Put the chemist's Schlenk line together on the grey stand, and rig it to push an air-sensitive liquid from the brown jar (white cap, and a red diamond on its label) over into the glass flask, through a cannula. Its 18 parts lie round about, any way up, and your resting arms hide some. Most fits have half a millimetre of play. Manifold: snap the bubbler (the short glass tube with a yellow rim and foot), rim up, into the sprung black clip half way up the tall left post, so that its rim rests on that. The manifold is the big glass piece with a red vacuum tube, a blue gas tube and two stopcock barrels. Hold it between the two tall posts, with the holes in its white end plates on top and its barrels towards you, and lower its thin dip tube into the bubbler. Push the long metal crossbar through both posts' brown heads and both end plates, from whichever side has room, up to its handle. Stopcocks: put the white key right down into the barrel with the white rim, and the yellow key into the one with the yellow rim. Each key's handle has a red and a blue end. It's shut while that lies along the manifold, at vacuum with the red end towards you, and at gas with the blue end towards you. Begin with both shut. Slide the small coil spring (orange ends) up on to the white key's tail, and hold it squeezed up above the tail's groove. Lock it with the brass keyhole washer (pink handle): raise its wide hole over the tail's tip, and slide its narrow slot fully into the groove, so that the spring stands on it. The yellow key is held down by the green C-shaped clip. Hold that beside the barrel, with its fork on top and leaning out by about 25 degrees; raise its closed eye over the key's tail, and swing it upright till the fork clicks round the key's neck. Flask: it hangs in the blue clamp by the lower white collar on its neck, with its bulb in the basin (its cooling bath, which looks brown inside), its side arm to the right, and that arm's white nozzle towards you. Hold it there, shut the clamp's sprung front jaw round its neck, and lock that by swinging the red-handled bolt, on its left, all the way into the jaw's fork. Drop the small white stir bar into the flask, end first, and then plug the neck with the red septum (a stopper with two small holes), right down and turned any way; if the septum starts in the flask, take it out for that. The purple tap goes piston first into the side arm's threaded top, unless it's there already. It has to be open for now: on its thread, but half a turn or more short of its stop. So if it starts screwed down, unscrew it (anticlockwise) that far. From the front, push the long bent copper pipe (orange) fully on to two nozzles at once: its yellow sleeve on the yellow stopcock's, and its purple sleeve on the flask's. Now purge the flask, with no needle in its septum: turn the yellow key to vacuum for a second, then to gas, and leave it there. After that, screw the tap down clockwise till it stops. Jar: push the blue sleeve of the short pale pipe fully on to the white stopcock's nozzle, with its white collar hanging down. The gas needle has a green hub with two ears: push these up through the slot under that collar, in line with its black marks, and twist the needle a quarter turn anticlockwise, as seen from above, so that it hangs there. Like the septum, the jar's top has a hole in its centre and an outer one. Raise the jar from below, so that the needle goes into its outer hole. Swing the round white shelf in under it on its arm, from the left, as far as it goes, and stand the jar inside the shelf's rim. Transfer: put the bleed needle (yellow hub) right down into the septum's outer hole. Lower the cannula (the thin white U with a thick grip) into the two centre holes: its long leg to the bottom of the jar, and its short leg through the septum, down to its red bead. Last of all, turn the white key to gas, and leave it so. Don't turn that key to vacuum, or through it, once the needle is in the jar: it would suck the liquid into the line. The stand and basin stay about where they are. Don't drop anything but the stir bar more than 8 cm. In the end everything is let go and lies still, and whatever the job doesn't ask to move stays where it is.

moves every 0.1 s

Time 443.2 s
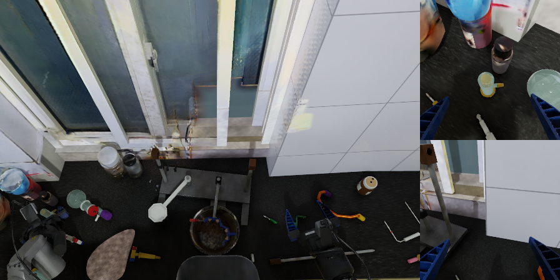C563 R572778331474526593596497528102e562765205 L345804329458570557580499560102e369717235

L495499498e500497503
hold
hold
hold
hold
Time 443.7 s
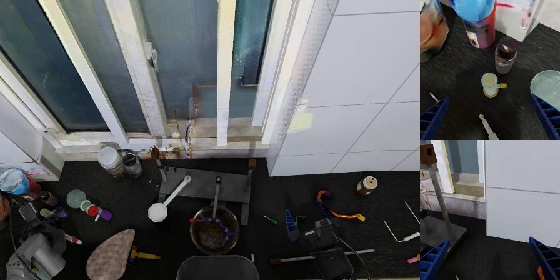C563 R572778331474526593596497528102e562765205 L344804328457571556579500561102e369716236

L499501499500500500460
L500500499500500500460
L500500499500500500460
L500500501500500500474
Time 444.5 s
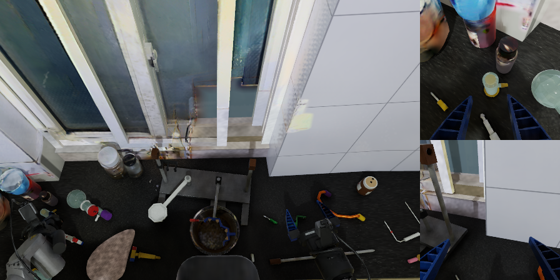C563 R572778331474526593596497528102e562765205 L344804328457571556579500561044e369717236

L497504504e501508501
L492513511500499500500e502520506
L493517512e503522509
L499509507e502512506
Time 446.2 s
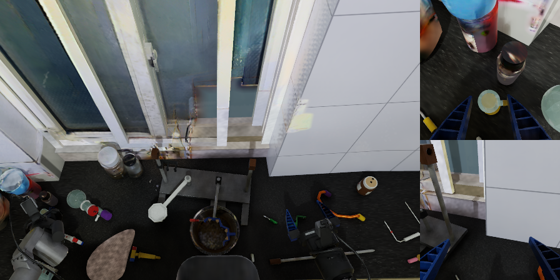C563 R572778331474526593596497528102e562765205 L339813335456571555578500562044e371729241

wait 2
L499502501
L498503503
L499504504
L499504504
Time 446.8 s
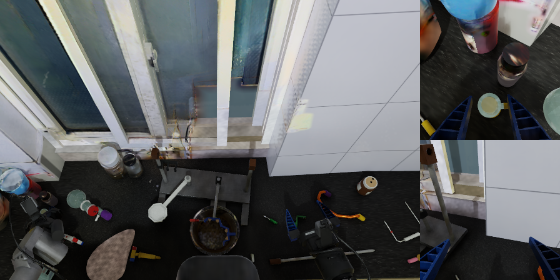C563 R572778331474526593596497528102e562765205 L338814336456571555578500562044e372730241

L499503502
hold
L500500501500500500460
L501500500500500500460
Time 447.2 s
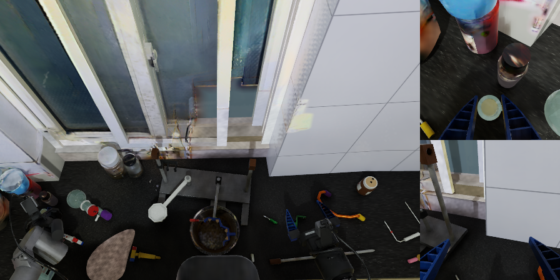C563 R572778331474526593596497528102e562765205 L338814337456571555578500562027e372731242

L501500500500500500471
L500500500500500500475
L500500500500500500475
L500500500500500500475
L500485500
L500470500
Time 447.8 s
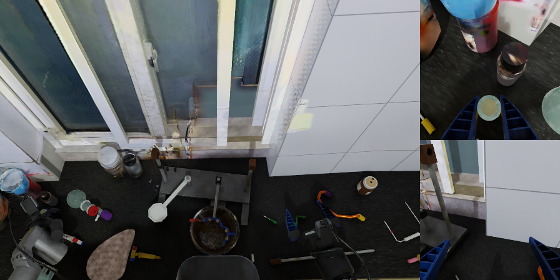C563 R572778331474526593596497528102e562765205 L339811336457572555578500562026e371728241

L498465502
L499471501
L499485500
L498494502
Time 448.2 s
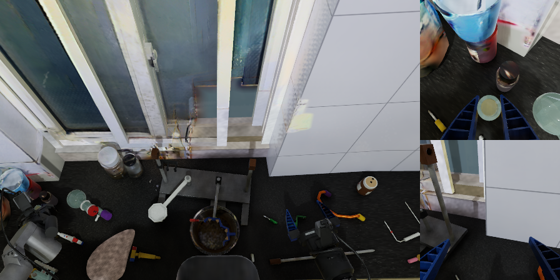C563 R572778331474526593596497528102e562765205 L338802337456571555578500562026e370719241

hold
hold
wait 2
L507493505501502500490e500495501
L527479518504509499490e499485503
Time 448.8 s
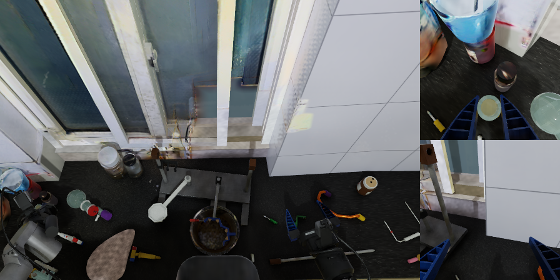C563 R572778331474526593596497528102e562765205 L339802337457571556579500562026e369719241

L555463531507518497490e499472505
L582454534507525495490e500463509
L603456525505529494490e503458512
L612464510502530493490e506458514
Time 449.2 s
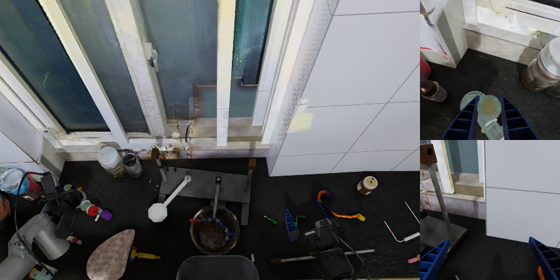C563 R572778331474526593596497528102e562765205 L371785351483567572594489532026e369705245

L608475494499529494490e508462514
L588485485498523495490e508470512
L555492486498514496490e506481509
L521497493499506499490e503491504
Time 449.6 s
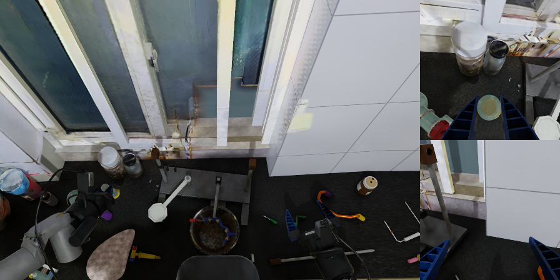C563 R572778331474526593596497528102e562765205 L407778348513568572598481501026e372693250

L503499499
hold
hold
hold
L503500500500499497490e499503499
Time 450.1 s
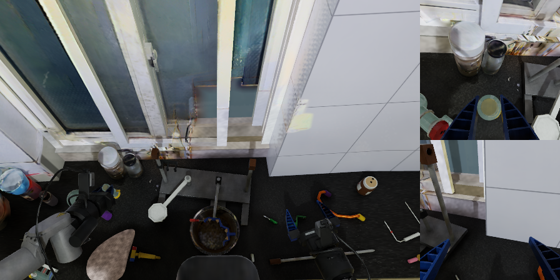C563 R572778331474526593596497528102e562765205 L407778348513568572598482499026e372692250

L510502500499497490490e497510497
L520503502499494480490e494522495
L531503504498491471490e493532495
L543502504497490463490e494540496
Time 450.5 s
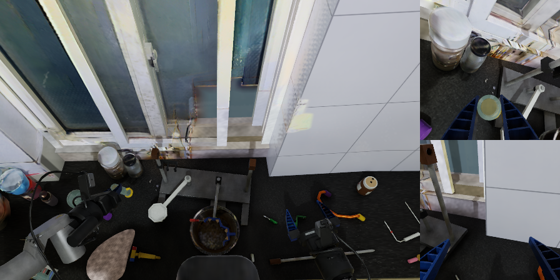C563 R572778331474526593596497528102e562765205 L418779349528562573586449510026e370703248

L555497505496491455490e496548498
L566492505494492450490e500555502
L573484506491494447490e506559507
L581474504490498445490e513560513
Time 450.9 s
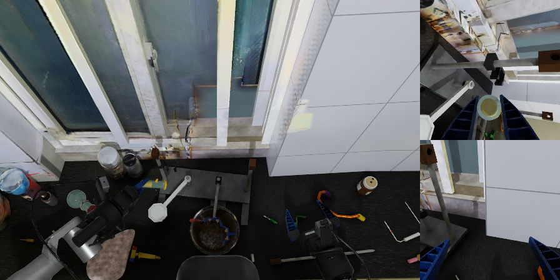C563 R572778331474526593596497528102e562765205 L442776352555539574536409521026e370722249

L582464502488500444490e521559517
L582458497487504445490e527557521
L580452493487509448490e533552524
L573451489486511452490e537544526
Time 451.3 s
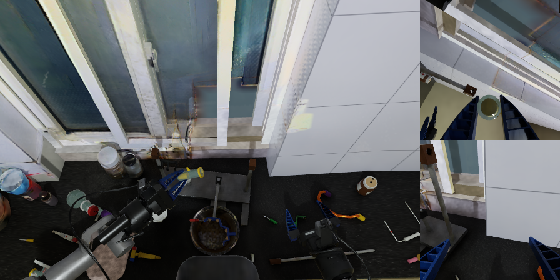C563 R572778331474526593596497528102e562765205 L479756352574492566455421541026e382747258

L564452486488512458490e537536524
L554457484488513464490e536528522
L543463485490512472490e531521518
L531472488493510480490e524514513
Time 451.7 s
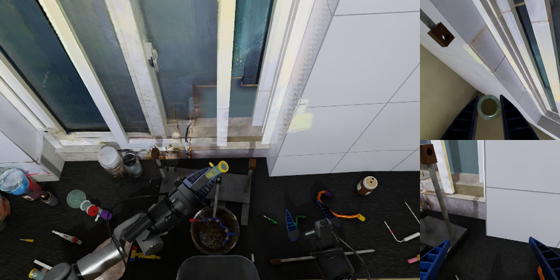C563 R572778331474526593596497528102e562765205 L498741347574466558433454558026e394758267

L518483492496506488490e515508508
L506494497499502496490e506503503
hold
hold
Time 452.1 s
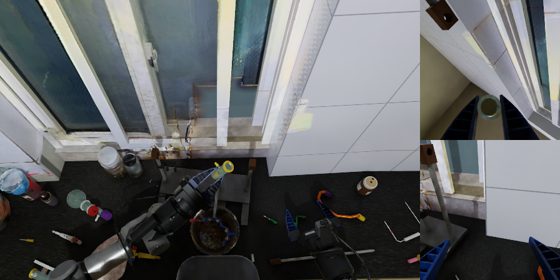C563 R572778331474526593596497528102e562765205 L503737345573460555432462563026e398760269

hold
hold
R485491508503497504500e502503505
R448467526510488514500e508509519
R405438539516477525500e515516537
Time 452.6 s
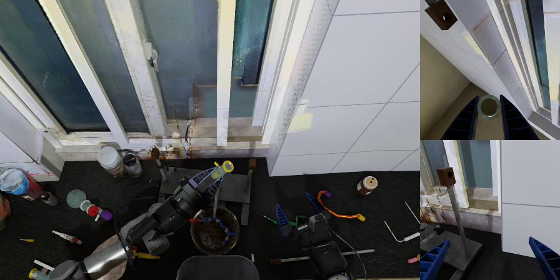C563 R557768337460512591592508539102e564768210 L503737345573460555432462563026e398760269

R381418533517470530500e517518550
R381414513515467529500e516515553
R400425496511470524500e513509547
R437454491505479514500e508505532
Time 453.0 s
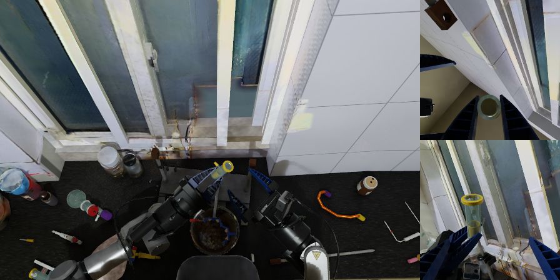C563 R514737339429477566560529575102e569773228 L503737345573460555432462563026e398760269

R474482495502491505500e503502515
R495497500
hold
hold
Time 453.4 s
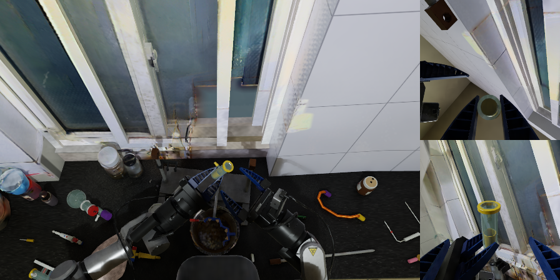C563 R511734338426474563556530577102e569773231 L503737345573460555432462563026e398760269

hold
hold
R500500500500500500460
R500500500500500500460
R500500500500500500460
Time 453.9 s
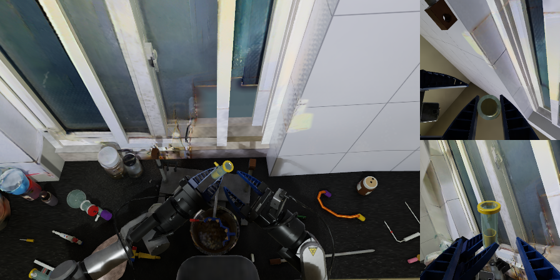C563 R511734338426474563555530578069e569773231 L503737345573460555432462563026e398760269

R500500500500500500475e508497499
R500500500500500500487e508497499
R500502499
hold
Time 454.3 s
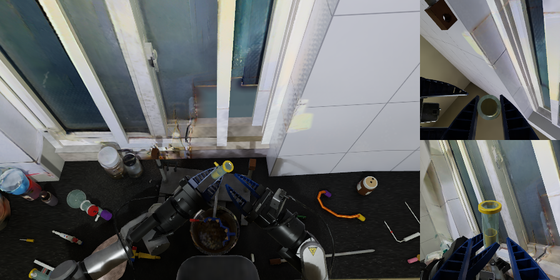C563 R510735338426474562555530578044e571773231 L503737345573460555432462563026e398760269

hold
hold
R495498505e501501507
R483494517e497504522
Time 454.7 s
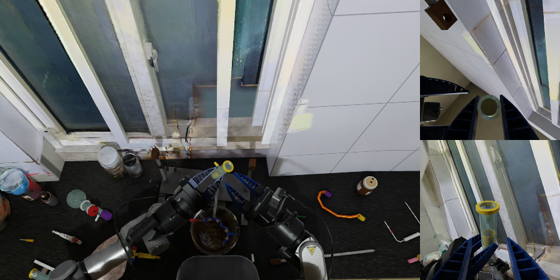C563 R509735340427475563556530577044e571773233 L503737345573460555432462563026e398760269

R473488524e493505534
R475485519e493504530
R487490508e496502515
R496496502
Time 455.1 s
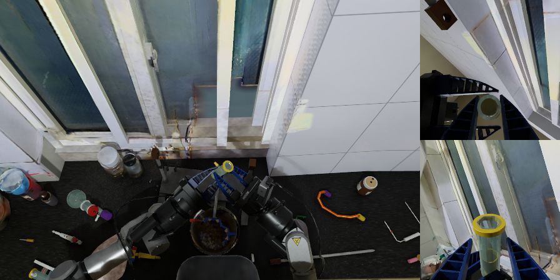C563 R502731346426474563556530577044e569774242 L503737345573460555432462563026e398760269

hold
hold
hold
R500500500500500500460
R500500500500500500460
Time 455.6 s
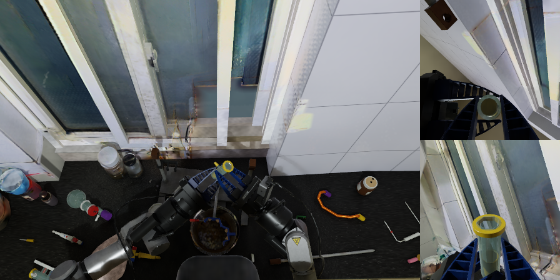C563 R502731346426474563556530577027e568774242 L503737345573460555432462563026e398760269

R500500500500500500471
R500500499500500500476
R500500500500500500476
R500500500500500500476
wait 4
L500500500500500500515
L500500500500500500515
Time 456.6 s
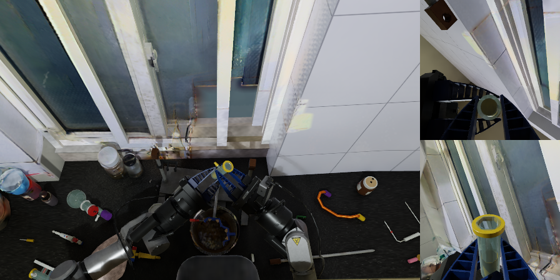C563 R502731346426474563556530577026e568774242 L503737346573460555432462563027e398760269

L500500500500500500512
hold
hold
hold
L488507493e490497493
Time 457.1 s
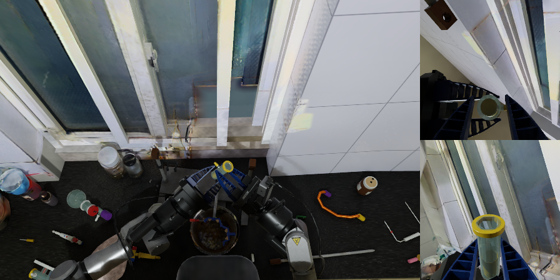C563 R502731346426474563556530578026e568774242 L503737346573460555432462563039e398760269

L466519478e472487479
L463524473e469483476
L482516485e484491487
L497505495
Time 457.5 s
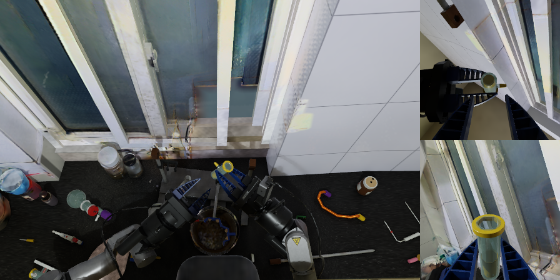C563 R502731346426474563556530578026e568774242 L492742338573459555432462563039e389755261

hold
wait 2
L492508503499499501500e496497497
L468528513495496505500e487490489
L436554523491492511500e475479479
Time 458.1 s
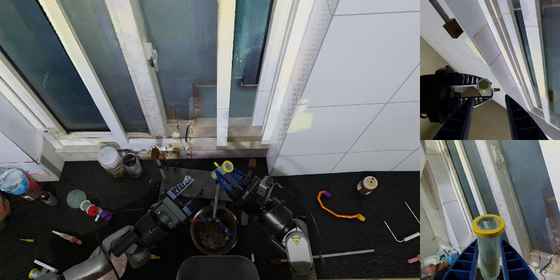C563 R502731346426474563556530577026e568774242 L483750340573465559431463563039e386752258

L407568524489489516500e468468473
L387571515486489519500e467458471
L379564503485491520500e470452473
L381552492484493520500e476450478
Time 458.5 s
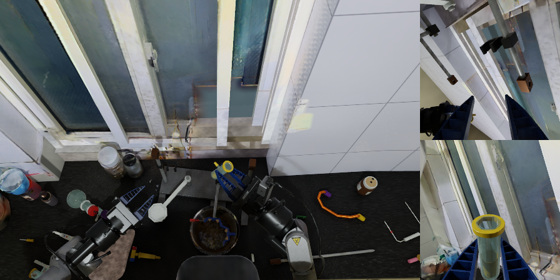C563 R502731346426474563556530577026e568774242 L437777342569498572433460563039e374736247

L395536486485495519500e483453484
L419521485488497515500e490461490
L451510490493498509500e495476496
L480503496497499504500e498490498
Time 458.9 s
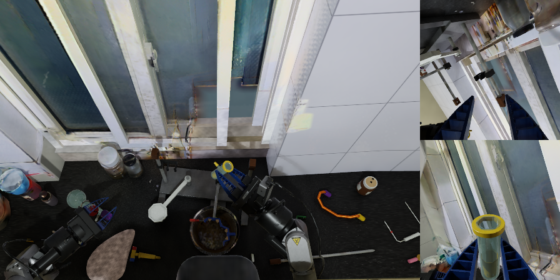C563 R502731346426474563556530577026e568774242 L410785337565520574437459566039e370722243

L496500499
hold
hold
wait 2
R497498500501499501490e499500501
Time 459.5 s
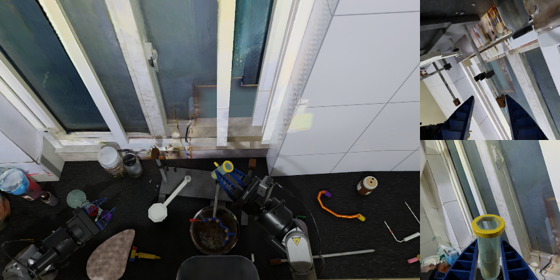C563 R502731346426474563556530577026e568774242 L409785336564521574437460566039e370721243

R491494501502498503490e499500506
R482489503502497505490e500500512
R473485504502496507490e500499518
R465484504503495508490e500498523
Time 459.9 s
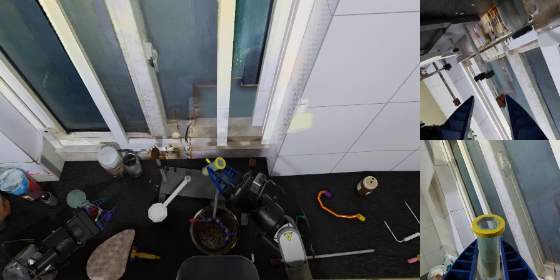C563 R494725347427465559550533580026e568774247 L409785336564521574437459566039e370721243

R459486505502495508490e499497527
R453491506500495507490e499496530
R448499505498495505490e498494533
R445510505496496502490e498492534
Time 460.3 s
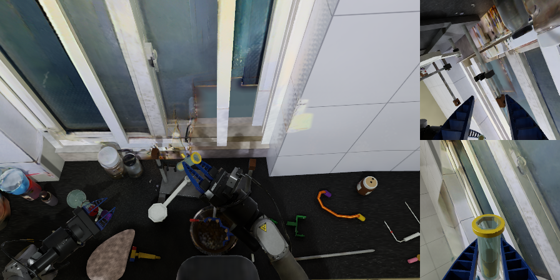C563 R478722349428459556542538582026e567773257 L409785336564521574437459566039e370721243

R444522505495498499490e498490535
R444535504494499494490e498488535
R448549504492501489490e498485535
R456558504494503485490e499483535
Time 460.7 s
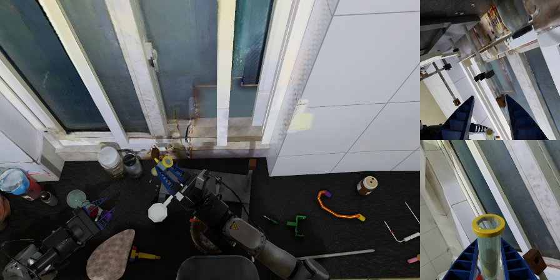C563 R455739351426472561547543577026e564768272 L409785336564521574437459566039e370721243

R466566503495504481490e498482532
R479571505497506478490e497482529
R492571508499507476490e497482526
R504567510501508475490e498483523
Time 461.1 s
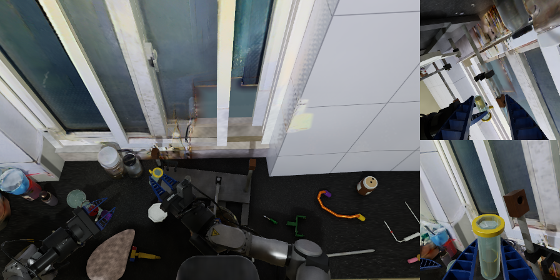C563 R448768354429497570567528569026e563761283 L409785336564521574437459566039e370721243

R513559512502508476490e498484520
R519548513503507479490e499485517
R521537513504506482490e500487514
R519526511503504486490e500490510
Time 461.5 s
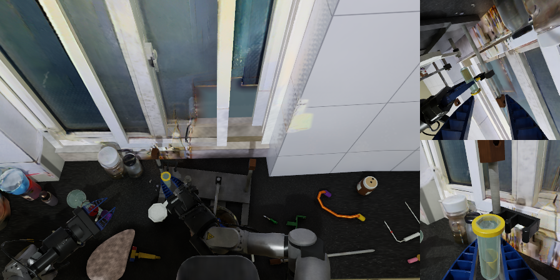C563 R454785359437511577577507563026e562756289 L409785336564521574437459566039e370721243

R512514507502502492490e501494506
R506504504501501497490e500497503
R502500502
R501499502
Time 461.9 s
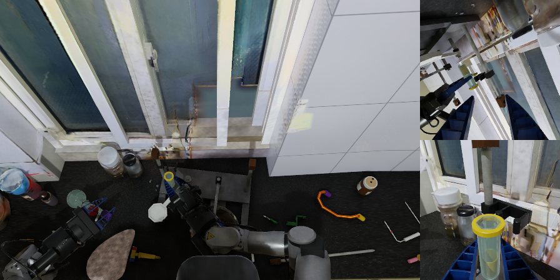C563 R457789360439515578579501561026e562755290 L409785336564521574437459566039e370721243

R501499502
R501499502
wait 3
R501500504
R502500508500501499490
R503499510
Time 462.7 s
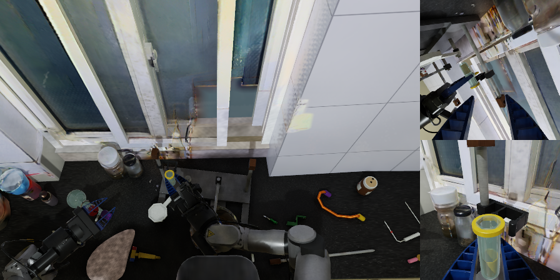C563 R458789362440515578579500561026e562754291 L409785336564521574437459566039e370721243

R501498509
R501499509
R501499507
R500499508
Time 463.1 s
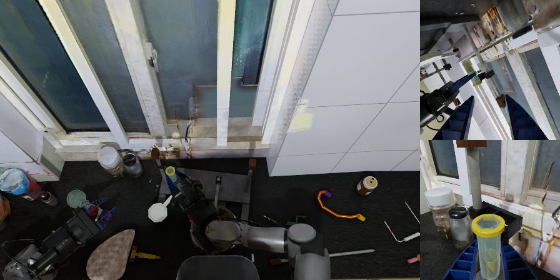C563 R458789365440515578579500561026e561753292 L409785336564521574437459566039e370721243

R501499509
R502498509
R503498509
R502498508
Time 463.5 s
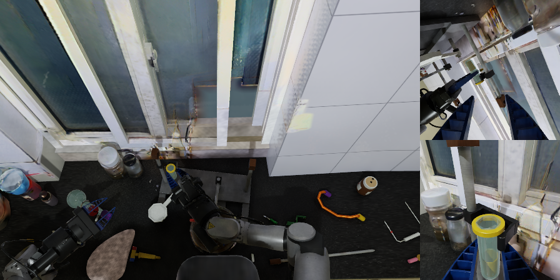C563 R459789368440515578579500561026e561752293 L409785336564521574437459566039e370721243

R501498507
R500498506
R500500505
R499502504
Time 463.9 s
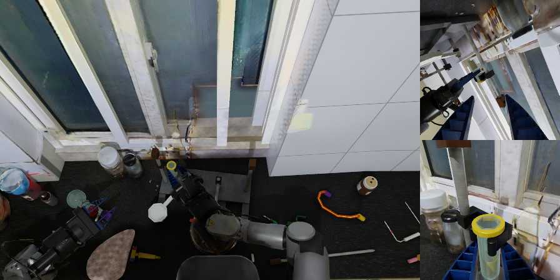C563 R459789371440515578579499561026e560752293 L409785336564521574437459566039e370721243

R500502502
hold
hold
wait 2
R500500501500500500515
